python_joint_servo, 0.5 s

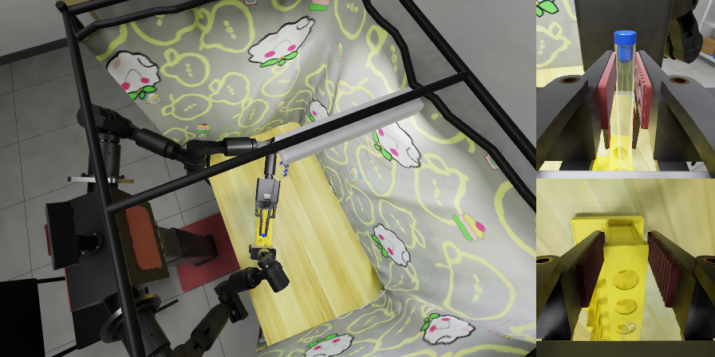R joints -62 106 113 -120 2 139 125, 370 -180 83, -3 16 -99, -90 43 10, 35. L joints -12 112 -47 41 -138 103 107, 407 -136 243, -47 -86 -20, -88 45 13, 14. Camera 393 -221 1227, 12 28 -95, 92 -39 0
right.servo_j([-1.078, 1.856, 1.980, -2.096, 0.031, 2.431, 2.187])
right.gripper.move(0.035)
left.servo_j([-0.207, 1.955, -0.821, 0.721, -2.412, 1.799, 1.869])
left.gripper.move(0.014)

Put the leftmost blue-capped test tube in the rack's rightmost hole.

right.gripper.move(0.030)
left.servo_j([-0.137, 1.949, -0.853, 0.625, -2.457, 1.795, 2.009])
left.gripper.move(0.007)
